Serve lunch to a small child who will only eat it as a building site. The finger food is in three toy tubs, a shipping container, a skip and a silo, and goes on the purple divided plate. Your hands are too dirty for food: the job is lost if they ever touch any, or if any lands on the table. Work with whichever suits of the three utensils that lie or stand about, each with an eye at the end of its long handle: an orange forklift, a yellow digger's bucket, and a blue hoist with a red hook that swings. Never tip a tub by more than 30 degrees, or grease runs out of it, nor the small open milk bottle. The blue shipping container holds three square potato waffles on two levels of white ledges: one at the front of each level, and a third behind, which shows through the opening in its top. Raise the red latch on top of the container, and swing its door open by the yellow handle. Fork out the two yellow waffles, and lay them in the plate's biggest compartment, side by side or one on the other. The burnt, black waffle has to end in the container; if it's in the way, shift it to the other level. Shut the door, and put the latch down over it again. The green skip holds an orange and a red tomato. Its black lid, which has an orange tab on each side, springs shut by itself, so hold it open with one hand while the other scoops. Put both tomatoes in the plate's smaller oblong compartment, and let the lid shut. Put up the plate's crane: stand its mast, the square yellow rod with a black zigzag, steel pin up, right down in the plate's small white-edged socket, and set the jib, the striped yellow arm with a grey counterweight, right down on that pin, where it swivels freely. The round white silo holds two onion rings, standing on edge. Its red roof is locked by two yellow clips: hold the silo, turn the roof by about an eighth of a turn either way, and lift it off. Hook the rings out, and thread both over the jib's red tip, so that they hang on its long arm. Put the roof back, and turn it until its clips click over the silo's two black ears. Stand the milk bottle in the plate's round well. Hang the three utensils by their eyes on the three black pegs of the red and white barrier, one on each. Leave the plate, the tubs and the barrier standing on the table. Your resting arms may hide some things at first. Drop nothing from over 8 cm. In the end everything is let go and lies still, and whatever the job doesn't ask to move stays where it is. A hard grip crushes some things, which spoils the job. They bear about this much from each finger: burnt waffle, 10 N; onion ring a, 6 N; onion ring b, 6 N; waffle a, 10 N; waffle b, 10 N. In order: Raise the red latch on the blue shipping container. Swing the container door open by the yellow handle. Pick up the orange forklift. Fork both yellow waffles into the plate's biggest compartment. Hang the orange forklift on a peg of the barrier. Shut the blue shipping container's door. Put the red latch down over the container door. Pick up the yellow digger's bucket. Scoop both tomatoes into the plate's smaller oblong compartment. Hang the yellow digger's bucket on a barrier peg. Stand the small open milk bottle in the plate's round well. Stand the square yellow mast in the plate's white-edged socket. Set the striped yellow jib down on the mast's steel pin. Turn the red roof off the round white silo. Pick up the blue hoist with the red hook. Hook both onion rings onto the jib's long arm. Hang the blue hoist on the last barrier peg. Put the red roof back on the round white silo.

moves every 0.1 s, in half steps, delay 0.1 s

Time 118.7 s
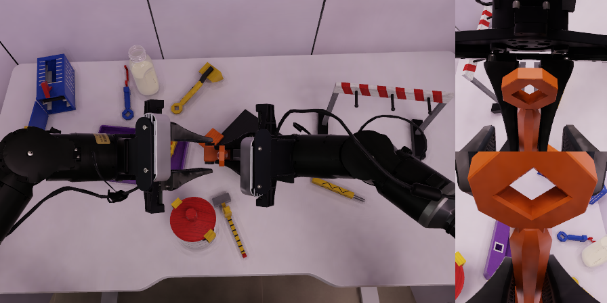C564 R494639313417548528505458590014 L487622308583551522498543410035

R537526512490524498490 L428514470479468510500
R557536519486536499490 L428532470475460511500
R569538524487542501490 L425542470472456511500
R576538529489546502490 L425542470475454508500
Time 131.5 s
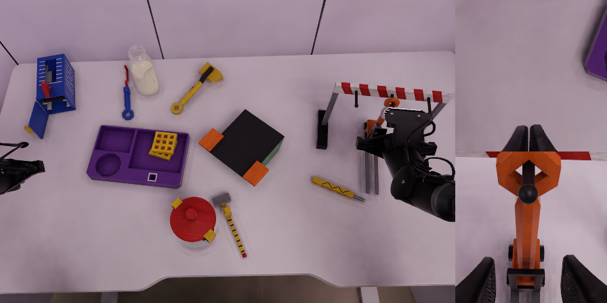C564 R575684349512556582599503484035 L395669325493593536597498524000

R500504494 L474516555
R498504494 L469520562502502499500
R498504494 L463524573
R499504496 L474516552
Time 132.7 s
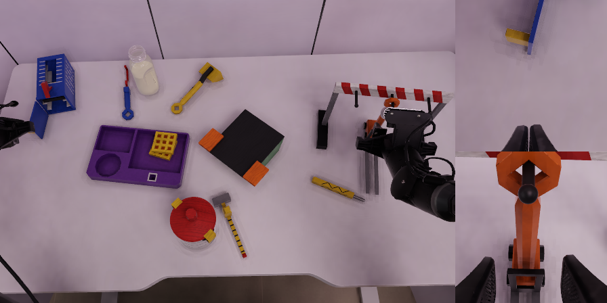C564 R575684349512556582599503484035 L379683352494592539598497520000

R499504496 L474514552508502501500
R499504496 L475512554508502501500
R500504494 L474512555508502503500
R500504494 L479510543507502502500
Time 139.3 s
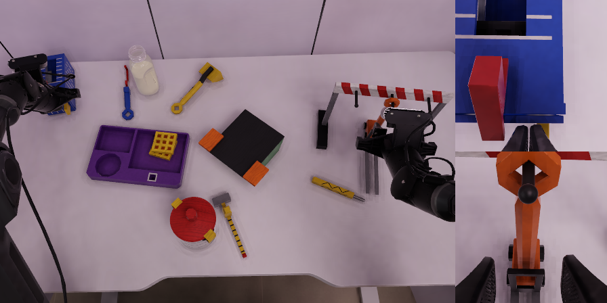C564 R575684349512556582599503484035 L392697383493588547598498519000

R500504494 L501450480
R500504494 L494438478
R499504496 L483428483
R498504494 L474420491
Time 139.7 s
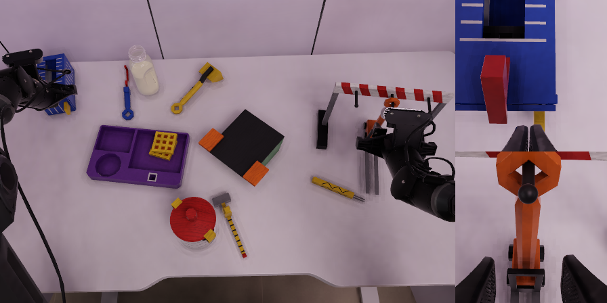C564 R575684349512556582599503484035 L392689381493588547598498518000

R498504494 L471426515
R500504494 L475436532
R500504494 L484460533
R499504496 L491488524
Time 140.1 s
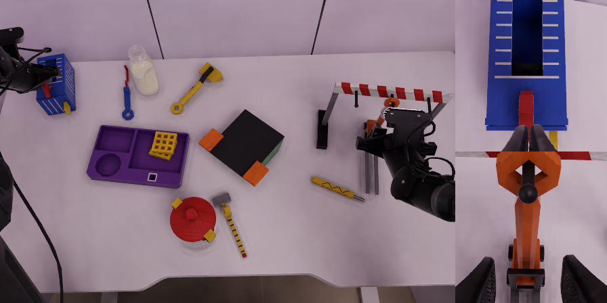C564 R575684349512556582599503484035 L387677386492587549598499518000

R498504494 L495502515
R498504494 L496502511
R500504494 L496498511
R499504496 L496496511
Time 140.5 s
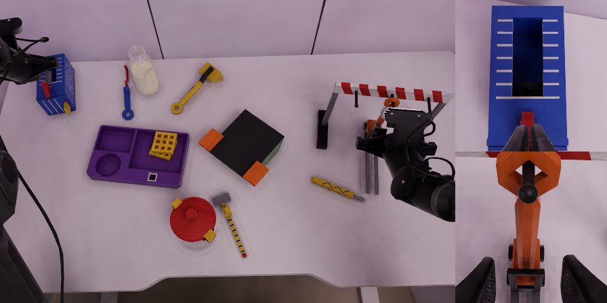C564 R575684349512556582599503484035 L387677389493588548598499517000

R499504496 L495496512
R500504494 L495498507
R500504494
R499504496 L497502497
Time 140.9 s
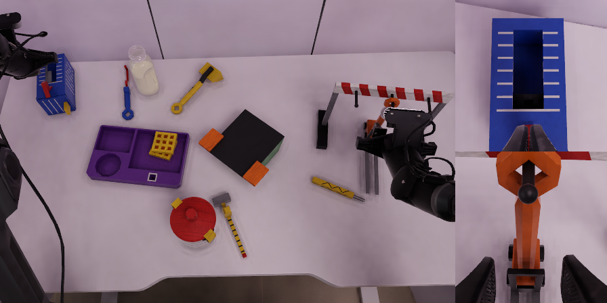C564 R575684349512556582599503484035 L386677391493588547599499517000

R498504494 L497500497
R499504496 L497500497
R500504494 L498500494
R500504494 L498500494
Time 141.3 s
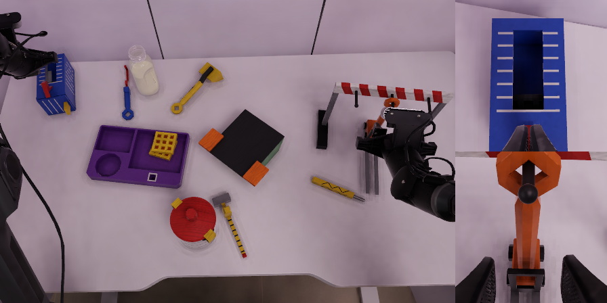C564 R575684349512557582599503484035 L386677392493588547599499517000

R499504496 L499502496
R498504494 L499500496
R498504494 L498502494
R500504494 L496502495
R500504494 L496502495
R500504494 L498500494
R498504494 L499500496
R498504494 L499502496
R499504496 L498502494
R499504496 L498500494
R499502496 L496500495
R500502497 L498502494
R499504496 L498502494
R499502496 L499500496
R500502497 L499500496
R500504497 L499500496
R500502497 L496500495
R500502497 L496500495
R499504496 L496500495
R499502496 L495516507
R500502497 L495530518
R500502497 L494538521
R500504497 L495540518
R500502497 L498528501
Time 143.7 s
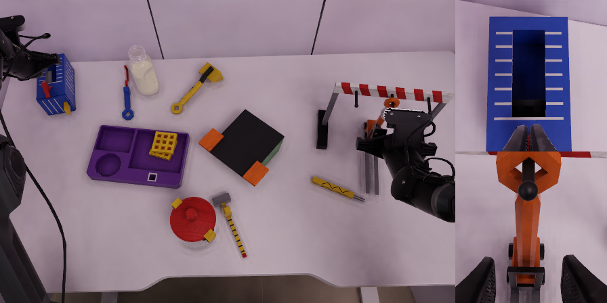C564 R575684349512557582599503484035 L385684394493589545598498518000

L501514489
R497502497 L504508478
R497502497 L504504475
R500502497 L503506476
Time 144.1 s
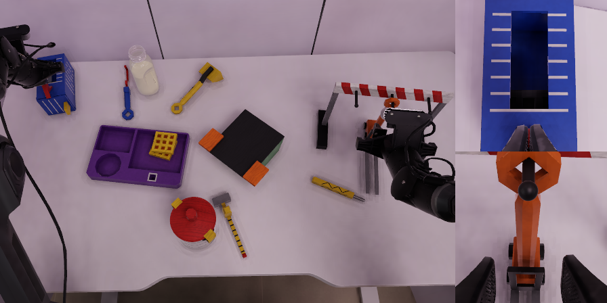C564 R575684349512557582599503484035 L386686391493589546598499518000

L503514476
L503520479
R499502496 L503526482
R497502497 L502522487
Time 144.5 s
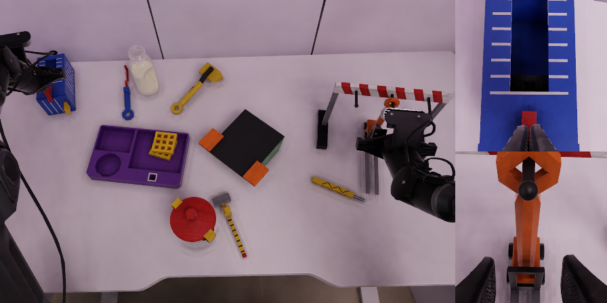C564 R575684349512557582599503484035 L387688388492588547598499518000

L502514493
L502510493
L502510490
L504492478
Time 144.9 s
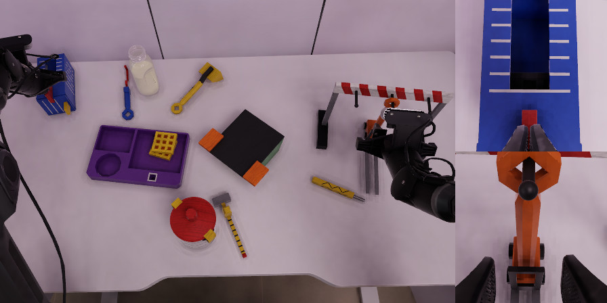C564 R575684349512557582599503484035 L386688388492587548598499518000

L508474464
L510458454
L510448451
L506460468
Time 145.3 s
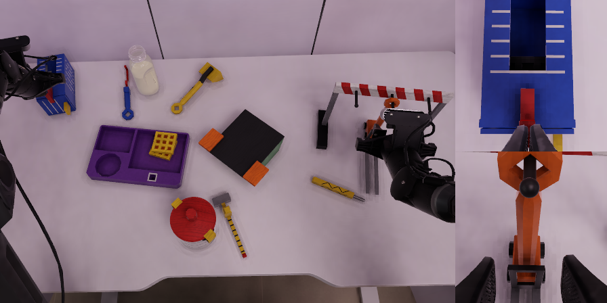C564 R575684348512557581599502484035 L388683383492588547598499518000

L504480480
L501496489
L501502489
L499500490
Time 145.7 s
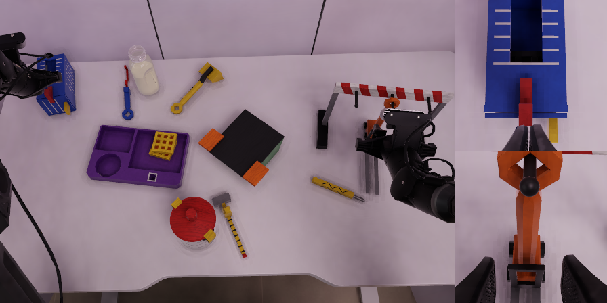C564 R575684348512557581599502484035 L388680381492588547598499518000

L499500490
L501500492
L501500492
L501500492
L501498492
L501498492
L501498492
L501498492
L501498492
L499498493
L499500496
hold
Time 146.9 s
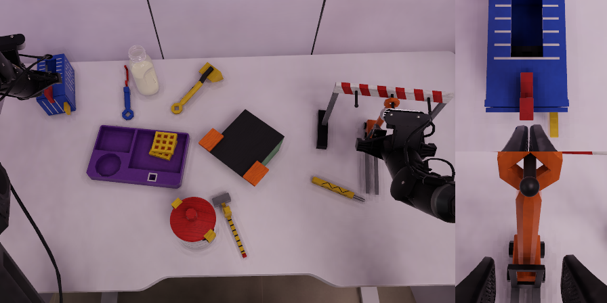C564 R575684348512557581599502484035 L388680380492588547598499518000

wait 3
L530498495498506501514
L560498490497514503510
L563496490497516503505
L576496492497520505511
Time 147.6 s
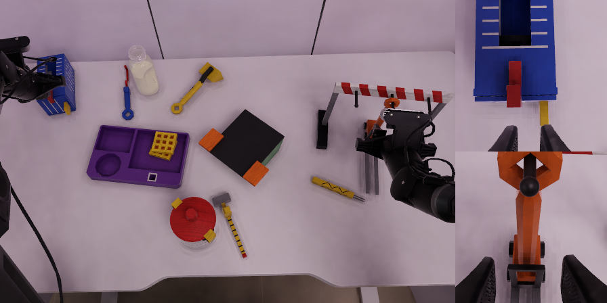C564 R575684348512557581599502484035 L394680378495589546599499513010

L580496491498522507512
L586496489497524508506
L564496494498518507500
L564496494501518507513
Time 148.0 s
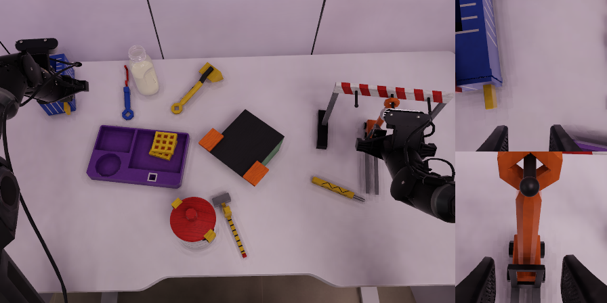C564 R575684348512557581599502484035 L408679376498590544600502501024

L570496489501520507513
L583496488499524508506
L565496496501518507500
L564496497504520507510
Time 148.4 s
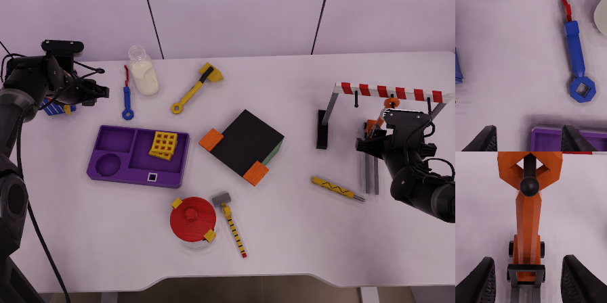C564 R575684348512557581599502484035 L420679374500590543599505489036

L570498495502522506510
L583498494504526507505
L565496499502520506500
L566500503502522506500
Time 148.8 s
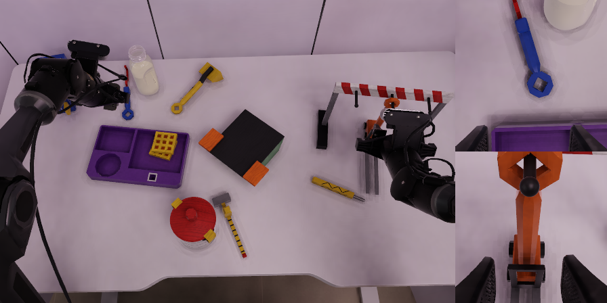C564 R575684348512557581599502484035 L431679372503590542598506479043

L573506505502526506500
L586510507501532507500
L566508509501524504500
L562520520498524504500
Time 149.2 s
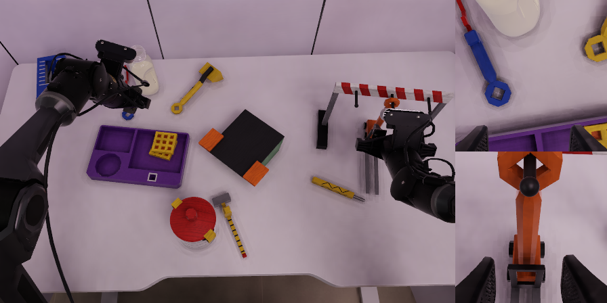C564 R575684348512557581599502484035 L443680372507591542593508465043

L566530527496528501500
L573536529493532501500
L573544535492534497500
L565546538493532495500
